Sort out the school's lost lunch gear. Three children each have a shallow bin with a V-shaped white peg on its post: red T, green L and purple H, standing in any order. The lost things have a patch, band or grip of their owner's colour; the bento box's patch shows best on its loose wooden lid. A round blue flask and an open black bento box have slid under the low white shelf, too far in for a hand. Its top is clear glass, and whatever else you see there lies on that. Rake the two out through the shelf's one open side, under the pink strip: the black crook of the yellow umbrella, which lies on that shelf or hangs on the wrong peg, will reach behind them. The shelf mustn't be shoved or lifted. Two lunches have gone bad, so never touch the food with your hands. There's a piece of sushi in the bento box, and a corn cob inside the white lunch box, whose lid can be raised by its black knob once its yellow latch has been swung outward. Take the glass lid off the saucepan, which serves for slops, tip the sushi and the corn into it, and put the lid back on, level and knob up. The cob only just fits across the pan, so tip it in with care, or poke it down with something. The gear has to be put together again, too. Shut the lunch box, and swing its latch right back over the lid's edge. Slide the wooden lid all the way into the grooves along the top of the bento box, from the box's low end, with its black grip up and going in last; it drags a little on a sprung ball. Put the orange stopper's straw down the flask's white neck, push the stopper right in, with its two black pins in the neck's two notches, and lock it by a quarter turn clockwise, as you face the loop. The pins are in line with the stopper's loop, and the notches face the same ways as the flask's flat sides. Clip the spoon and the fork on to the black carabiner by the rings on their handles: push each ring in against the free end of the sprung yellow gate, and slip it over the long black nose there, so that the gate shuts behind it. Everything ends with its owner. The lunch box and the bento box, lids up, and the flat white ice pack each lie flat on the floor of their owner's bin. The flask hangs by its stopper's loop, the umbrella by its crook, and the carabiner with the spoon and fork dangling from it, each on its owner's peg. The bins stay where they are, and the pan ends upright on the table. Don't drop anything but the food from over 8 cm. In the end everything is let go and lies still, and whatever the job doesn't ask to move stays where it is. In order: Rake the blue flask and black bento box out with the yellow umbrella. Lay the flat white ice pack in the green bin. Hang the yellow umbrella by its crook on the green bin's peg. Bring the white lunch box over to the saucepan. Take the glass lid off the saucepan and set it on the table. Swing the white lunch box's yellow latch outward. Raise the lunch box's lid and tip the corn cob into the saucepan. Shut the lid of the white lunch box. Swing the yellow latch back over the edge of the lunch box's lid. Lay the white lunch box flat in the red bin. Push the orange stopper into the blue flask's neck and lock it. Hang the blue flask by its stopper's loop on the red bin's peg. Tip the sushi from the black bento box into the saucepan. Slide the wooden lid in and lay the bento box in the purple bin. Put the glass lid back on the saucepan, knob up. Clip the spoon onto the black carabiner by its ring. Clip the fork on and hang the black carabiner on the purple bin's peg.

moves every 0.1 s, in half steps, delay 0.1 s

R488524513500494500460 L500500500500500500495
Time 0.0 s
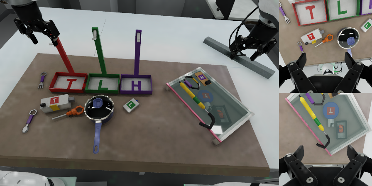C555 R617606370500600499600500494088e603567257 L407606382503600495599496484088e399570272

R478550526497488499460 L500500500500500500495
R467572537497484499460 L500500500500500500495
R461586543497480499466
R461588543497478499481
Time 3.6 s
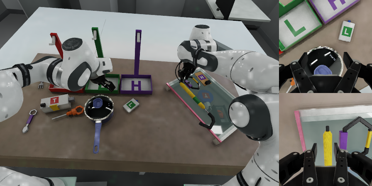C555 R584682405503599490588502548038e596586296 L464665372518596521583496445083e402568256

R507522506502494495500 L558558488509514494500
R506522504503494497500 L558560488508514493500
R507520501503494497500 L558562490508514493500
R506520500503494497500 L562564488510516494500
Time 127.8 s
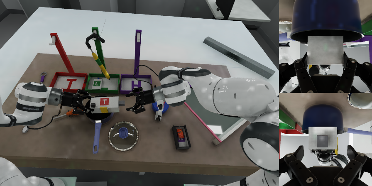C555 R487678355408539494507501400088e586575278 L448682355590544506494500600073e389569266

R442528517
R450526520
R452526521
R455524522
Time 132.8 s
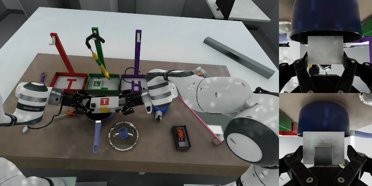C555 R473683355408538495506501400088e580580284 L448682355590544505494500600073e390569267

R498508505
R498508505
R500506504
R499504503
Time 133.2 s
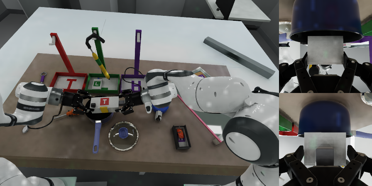C555 R473684356408538495506500400088e580581285 L448682355590544505494500600073e390569267

hold
hold
R501498497499500498460
R501498497499500498460
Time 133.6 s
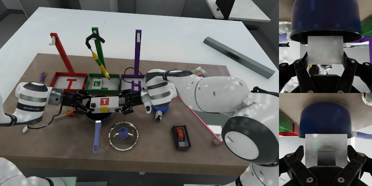C555 R472684357408539495506500400088e580581285 L448682355590544505494500600073e390569267

R501498497499498498460
R501498497499498498460
R501498497499498498460
R501498497499498498460
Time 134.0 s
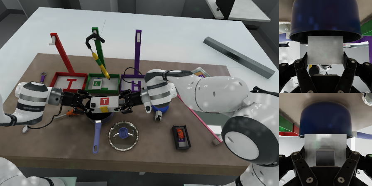C555 R472684357408539495506501400073e580581285 L448682356589544506494500600073e390569267

hold
hold
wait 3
R503498497
R503498497
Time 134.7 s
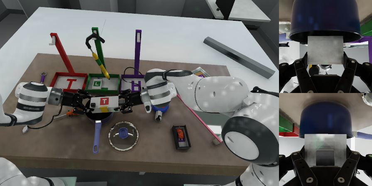C555 R472684357408539495506500400073e580581285 L448682356590544506494500600073e390569267

R503498497 L501498497
R503500497 L501498497
R503500497
R503500497 L501498497
R503500497
R503500497
R503500497
R503500497
R503498497
R503500497
R503498497
R503500497
R501500497
R501500497
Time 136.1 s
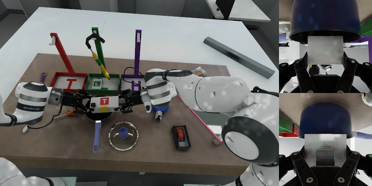C555 R473684357408540494506500400073e580581285 L448682356590544506494500600073e390569267

hold
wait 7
L499498498500500500515
R500500500 L500498500500500500515
L500498500500500500515
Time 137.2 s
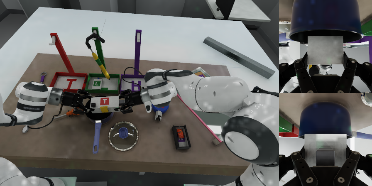C555 R473684356408539494507500400073e580581285 L448682356590544505494500600075e390569266

L499500503498498501511
R501498508 L469490504
R501498508 L442478502
R501498508 L445478503496494500500
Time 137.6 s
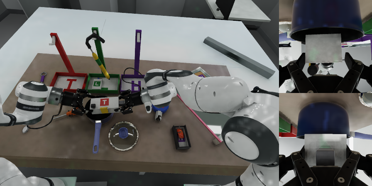C555 R473684355408539493508500400073e580581285 L448682355589545504497498600088e389569266

R501498508 L447464502498498501500
R501498508 L454458499500506506500
R509486507 L470452499505516513500
R519472505 L482446503510522520500
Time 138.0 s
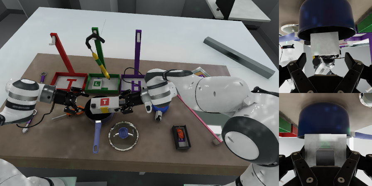C555 R473684356408539493507500400073e580581285 L440677354588547502501495600088e386569261

R532454504 L497448503512526523500
R546442501 L508450503513528527500
R560436504496496501490 L512452504513528527500
R570436509494492502490 L514454503513528527500
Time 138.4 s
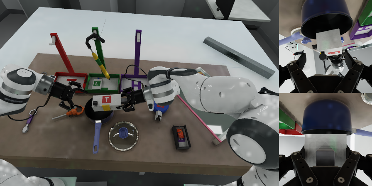C555 R477679358408540495507502400073e582579282 L439670354581558493518486597088e383569256

R576448523494488502490 L512456502515530526500
R579462535494484502490 L513458501515530526500
R569476537494484502490 L513458501515530526500
R553484541493484503490 L516456502513530527500
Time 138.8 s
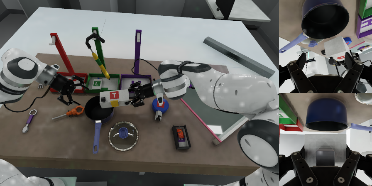C555 R489672361409540489513502401073e587576279 L440663354570570486538479590088e383569253

R531490535493488503490 L518456501514530529500
R514496529494490502490 L520456501514530529500
R498504522494492502490 L522456500516530528500
R492508518494494502490 L522456500515530526500
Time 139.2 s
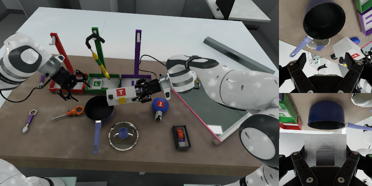C555 R496669364409539485518502402073e589576281 L440656354556581483557477578088e384569251

R490508517494496502490 L522458500515530526500
R490506517494496502490 L522458500515530526500
R491506516494498502490 L522458500516532528500
R491504516494498502490 L523458497516532528500
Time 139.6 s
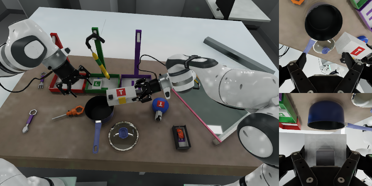C555 R496669364409539483519502402073e589577282 L442649354541590484573478564088e385569250

R493506514 L523458497516534528500
R496506510 L523460497517534526500
R496504506 L523460497517536526500
L523464497517536526500
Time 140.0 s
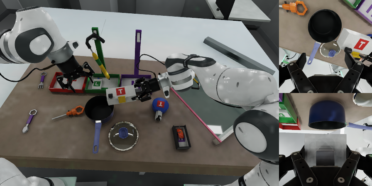C555 R495670366409538482519500402073e588578284 L443642354524596489586485549088e386569250

R497496497 L518476497509526518500
R499494496 L518480497509524516500
R500496496 L516486498506522515500
R503496497 L514486499506522515500
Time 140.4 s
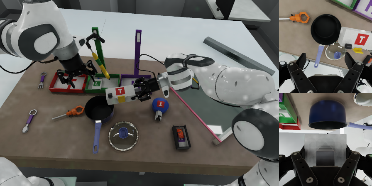C555 R494670366409537481520499402073e588579286 L444636354512599494593491535088e387569249

R505498496 L518490497504518511500
R505498496 L518492497504516509500
R503498497 L517492495502516510500
R502498495 L516494496502516510500
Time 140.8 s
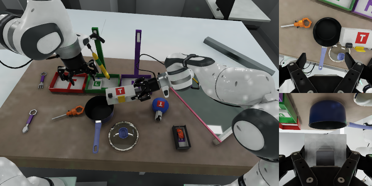C555 R494670367409537482520499402073e588579286 L445633355505600498596495527088e387569249

R502498495 L516494496502514510500
R502498495 L517498495501512508500
R502498495 L515502494500510504500
R502500495 L515506494497508503500
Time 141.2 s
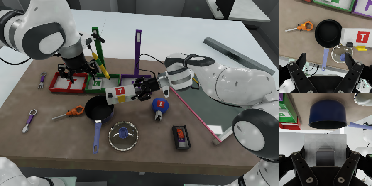C555 R494670367409537482520500402073e588579285 L445631355501600501598499522088e387569249

R502502495 L513508495496506501500
R501502497 L513510495
L513510495
L511510496
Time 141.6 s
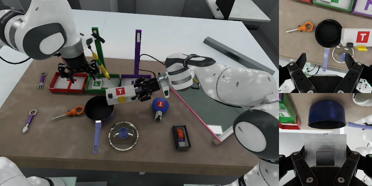C555 R495670366409537482520500402073e589578285 L446631354500600502598500520088e387569249

L510508498
L505508502
L504508505
L502508506
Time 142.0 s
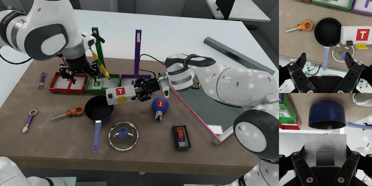C555 R495670366409537482519500402073e589578285 L447631353500600501598500519088e387569249

L502506506
L504502505
L503498503
L503496503
